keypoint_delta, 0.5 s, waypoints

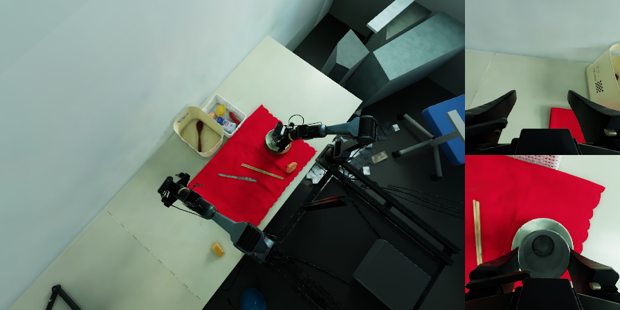R 256 1296 425, -33 93 17, 43 -2 90, 72. L -271 1174 159, -56 74 36, 54 1 84, 100. Camera 1376, 1 97 25, 100 -1 0

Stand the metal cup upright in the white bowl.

R499501500490500479509498522 L500500500
